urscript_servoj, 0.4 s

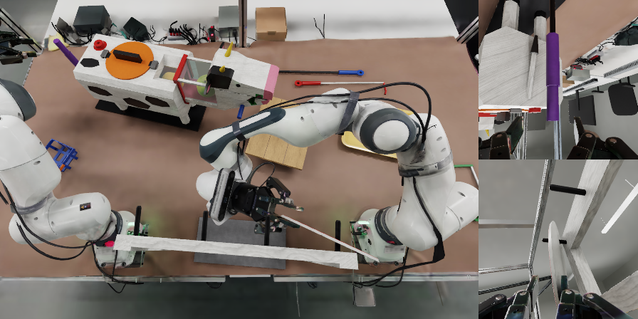R joints 29 54 61 -98 69 41 -67, -25 -93 543, -38 -65 66, -93 28 -25, 26. L joints 14 41 47 -73 -81 65 -57, 623 794 368, 38 -82 -42, 91 42 1, 59. Camera -85 10 1040, 35 2 -94, 0 -100 -2
servoj([0.5146, 0.9345, 1.0569, -1.7101, 1.1958, 0.7230, -1.1683]) # right
rq_move(176) # right
servoj([0.2474, 0.7173, 0.8157, -1.2778, -1.4204, 1.1344, -0.9999]) # left
rq_move(76) # left

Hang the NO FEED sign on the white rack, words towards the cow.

servoj([0.5506, 0.9943, 1.0304, -1.6392, 1.1818, 0.7048, -1.1413]) # right
rq_move(178) # right
rq_move(77) # left
